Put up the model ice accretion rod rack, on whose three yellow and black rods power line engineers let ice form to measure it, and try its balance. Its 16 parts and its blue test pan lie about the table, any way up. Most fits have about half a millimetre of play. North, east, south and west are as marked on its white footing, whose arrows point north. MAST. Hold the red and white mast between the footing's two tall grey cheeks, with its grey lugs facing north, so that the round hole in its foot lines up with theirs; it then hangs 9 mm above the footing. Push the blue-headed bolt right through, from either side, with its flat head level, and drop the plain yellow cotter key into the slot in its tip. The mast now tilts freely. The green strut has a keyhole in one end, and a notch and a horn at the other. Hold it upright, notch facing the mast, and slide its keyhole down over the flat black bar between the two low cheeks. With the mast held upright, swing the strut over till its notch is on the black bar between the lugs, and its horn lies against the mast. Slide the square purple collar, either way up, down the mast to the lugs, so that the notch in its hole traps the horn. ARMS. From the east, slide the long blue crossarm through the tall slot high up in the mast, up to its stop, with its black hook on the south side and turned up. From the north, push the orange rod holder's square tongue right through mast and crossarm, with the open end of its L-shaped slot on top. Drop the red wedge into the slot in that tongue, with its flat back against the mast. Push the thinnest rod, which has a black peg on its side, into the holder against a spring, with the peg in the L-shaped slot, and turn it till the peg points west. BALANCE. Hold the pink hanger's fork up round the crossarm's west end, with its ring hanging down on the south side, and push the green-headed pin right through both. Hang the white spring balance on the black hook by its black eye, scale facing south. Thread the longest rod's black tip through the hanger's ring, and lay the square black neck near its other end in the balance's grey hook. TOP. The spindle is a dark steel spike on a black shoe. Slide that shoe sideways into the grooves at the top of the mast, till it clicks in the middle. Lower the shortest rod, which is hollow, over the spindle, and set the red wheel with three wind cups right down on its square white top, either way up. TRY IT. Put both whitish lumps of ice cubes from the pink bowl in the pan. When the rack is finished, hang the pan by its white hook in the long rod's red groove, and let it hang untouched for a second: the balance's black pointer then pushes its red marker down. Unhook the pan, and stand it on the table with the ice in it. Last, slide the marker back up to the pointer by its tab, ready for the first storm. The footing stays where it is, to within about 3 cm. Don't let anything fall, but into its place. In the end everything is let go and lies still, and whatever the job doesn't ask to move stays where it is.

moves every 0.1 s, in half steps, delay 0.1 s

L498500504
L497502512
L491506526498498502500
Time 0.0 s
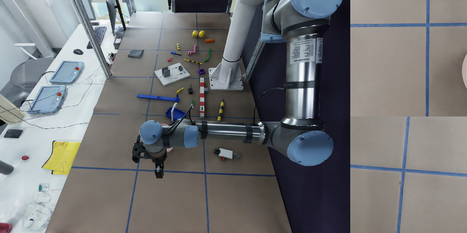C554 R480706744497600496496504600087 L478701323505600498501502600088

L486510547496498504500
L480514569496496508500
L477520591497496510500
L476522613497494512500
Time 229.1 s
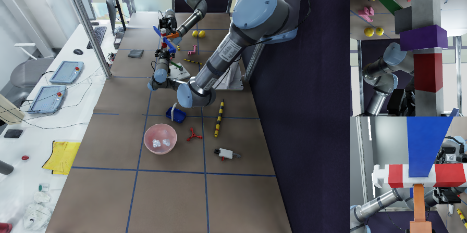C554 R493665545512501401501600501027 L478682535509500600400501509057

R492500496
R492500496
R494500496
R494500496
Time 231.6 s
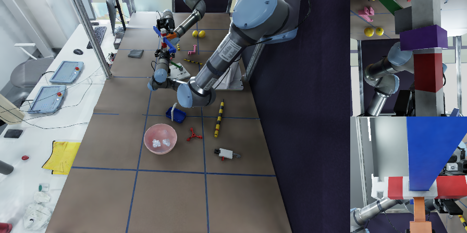C554 R489665543512501401501600501030 L478682535509500600400501509057

R500500500500500500512
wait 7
R508500506
R517502513
R523502517
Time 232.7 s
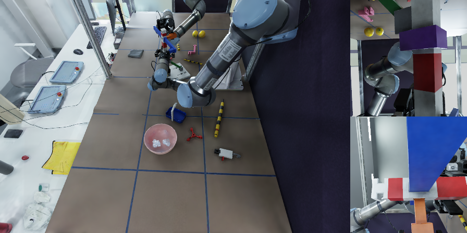C554 R489665543512501401501600501045 L478682535509500600400501509057

R527502519500508500500
R529502517500512500500
R527502517500518500500
R527502515500520500500
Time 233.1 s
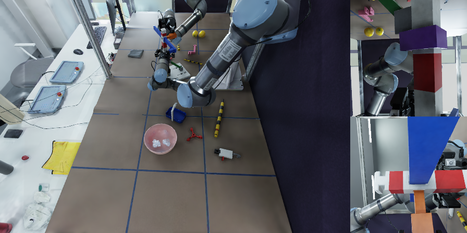C554 R492665546510501400501600501045 L478682535509500600400501509057

R523502513500530500500
R521502511500540500500
R517502509500538500500
R516502507500542500500
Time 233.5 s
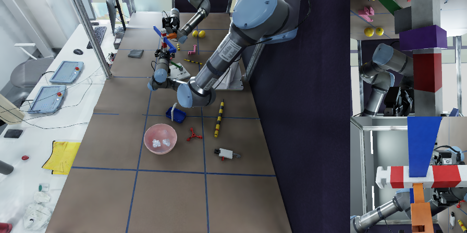C554 R494665547498501400501600501045 L478682535509500600400501509057

R514502507500542502500
R514502507500542502500
R512502505500534500500
R510502505502532500500
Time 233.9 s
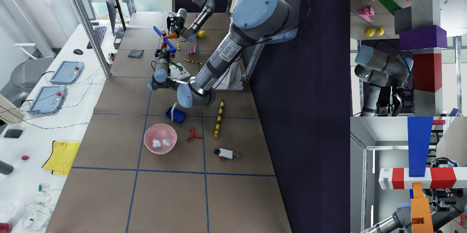C554 R495665548481500402500600500045 L478682535509500600400501509057

R510500505502530500500
R510500505500530500500
R510500505500530500500
R510500503500526500500
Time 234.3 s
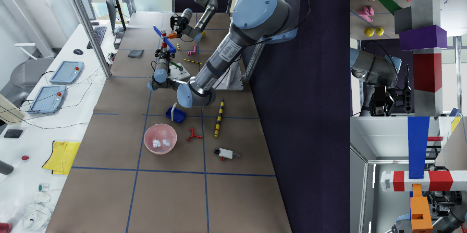C554 R496665549468500405500600500045 L478682535509500600400501509057

R508502504500526500500
R508502504500528500500
R508502504500530500500
R508500504500532500500
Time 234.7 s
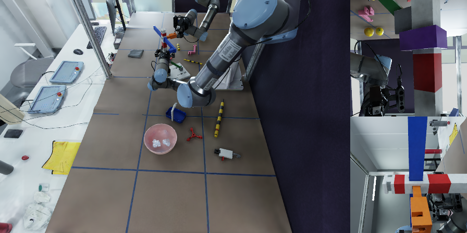C554 R497665549457500410500600500045 L478682535509500600400501509057

R508500502500526500500
R506500502500536500500
R504500502500544500500
R504500500500556500500
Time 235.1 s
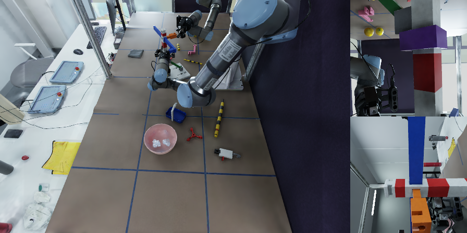C554 R498665549446500416500600500045 L478682535509500600400501509057

R504502502502562500500
R504502502502566500500
R504500502502568500500
R506500502502562498500
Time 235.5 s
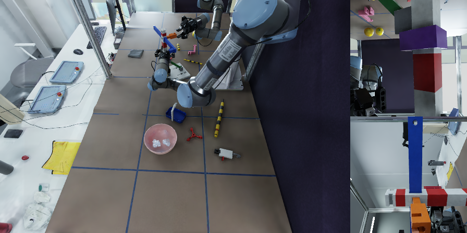C554 R497665549427500432500600500045 L478682535509500600400501509057

R506500502500554498500
R506500502500536498500
R506502502500522500500
R504504500500512500500
